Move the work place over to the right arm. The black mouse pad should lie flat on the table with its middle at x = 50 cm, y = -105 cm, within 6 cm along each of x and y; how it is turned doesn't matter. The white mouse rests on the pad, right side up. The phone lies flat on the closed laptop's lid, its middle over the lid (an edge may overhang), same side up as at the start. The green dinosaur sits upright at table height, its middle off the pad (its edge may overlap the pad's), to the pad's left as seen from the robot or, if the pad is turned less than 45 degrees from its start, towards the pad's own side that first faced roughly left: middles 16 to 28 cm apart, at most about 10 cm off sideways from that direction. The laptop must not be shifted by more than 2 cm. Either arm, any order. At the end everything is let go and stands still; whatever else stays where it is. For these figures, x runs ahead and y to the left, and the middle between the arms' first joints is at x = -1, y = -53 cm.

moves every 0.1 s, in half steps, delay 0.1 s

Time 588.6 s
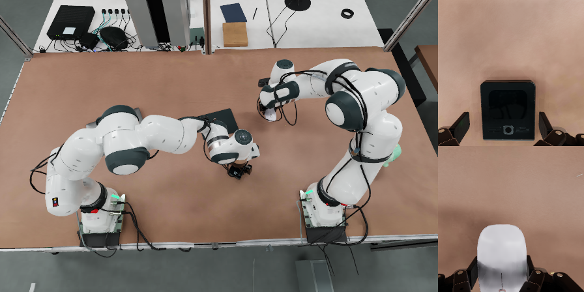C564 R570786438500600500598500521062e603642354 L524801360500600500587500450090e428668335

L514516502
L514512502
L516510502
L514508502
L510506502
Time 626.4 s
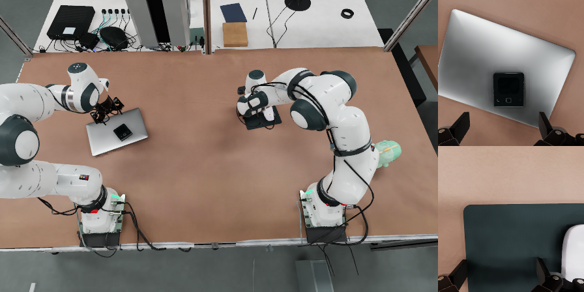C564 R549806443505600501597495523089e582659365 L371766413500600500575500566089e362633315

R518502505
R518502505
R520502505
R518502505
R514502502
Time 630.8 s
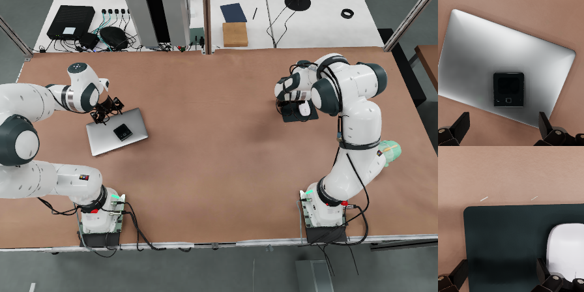C564 R605799456505600501599494512089e603651370 L371766413500600500575500566089e362633315

R480336489
R480338485
R484386486
R488430488
R494470490
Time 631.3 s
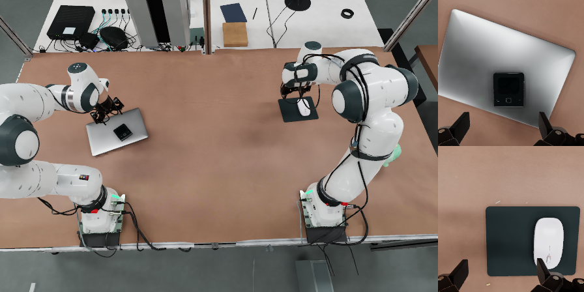C564 R603776456503600501599497513089e610642359 L371766413500600500575500566089e362633315

R498492494498504492500
R498498498498504492500
R498494504500504492500
R498492506500504494500
R498492506
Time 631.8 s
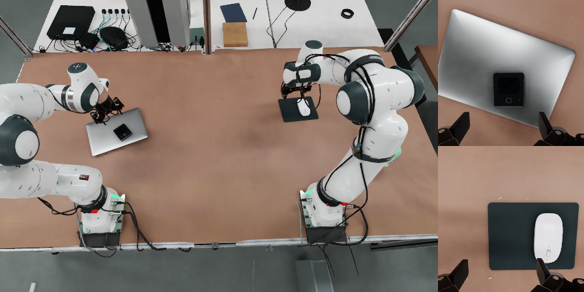C564 R602774454504600500599496513089e612641356 L371766413500600500575500566089e362633315

R500492508
R502494508
R502496506
R502500504
hold
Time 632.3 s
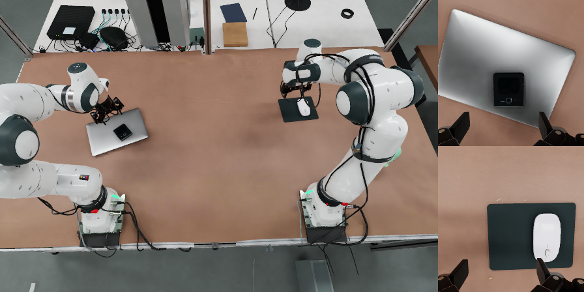C564 R602773455505600500599495512089e612641356 L371766413500600500575500566089e362633315

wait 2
R504502500e500500502
R518500499500504502500e508498500
R538494497498510502500e520496497
R562488494498518504500e534492493
R586480486498524508500e548486483
R603468479498530512500e563482472
R615456469498534514500e575476456
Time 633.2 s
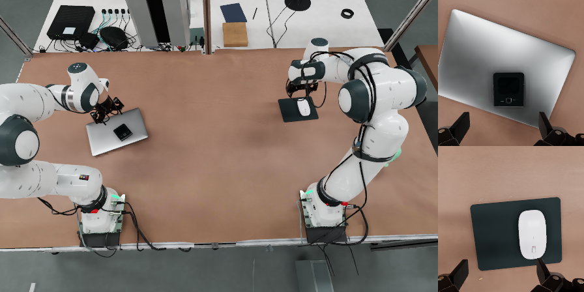C564 R615773455505600498600495501089e616640356 L371766413500600500575500566089e362633315

R623446456500540516500e582472438
R634440442502542516500e582470422
R642434428504546516500e575470406
R647430414504548514500e565470392
R647428402506550512500e551474381
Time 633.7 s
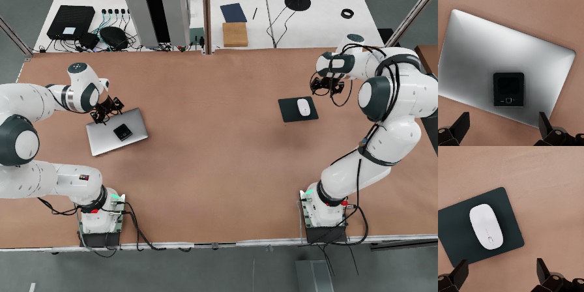C564 R641766450497600496597502475089e627638350 L371766413500600500575500566089e362633315

R643428392506552510500e536478375
R640430380508554508500e516482372
R636432370508554504500e496486372
R628434360506554502500e476490375
R616436353506554498500e455494381
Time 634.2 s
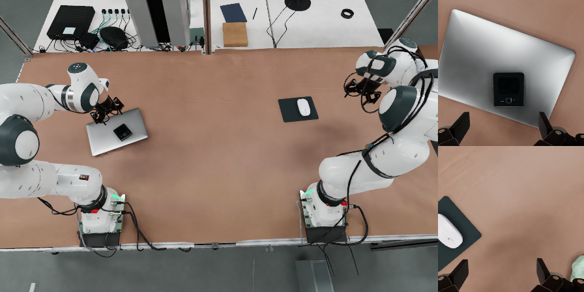C564 R673754431491600499582507444089e633634334 L371766413500600500575500566089e362633315

R602440349504554496500e439498392
R590444347504552494500e423504404
R576450346502550492500e412506419
R564456350500548492500e406510433
R550462355498544490500e403514449
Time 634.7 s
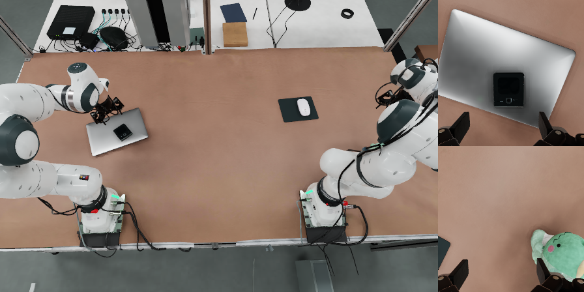C564 R697743401493600502555506417089e624634318 L371766413500600500575500566089e362633315

R538468365498542490500e403516463
R525474379496538490500e407516475
R515480392496532490500e412516483
R509484410496526492500e422516492
R502488430498520492500e434514494
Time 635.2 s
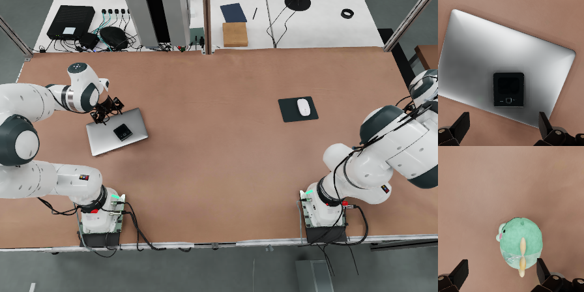C564 R705738380497600501535502406089e613635314 L371766413500600500575500566089e362633315

R495494452498514494500e448512497
R491496474498508494500e460510495
R488500488
R488500494
R488500494
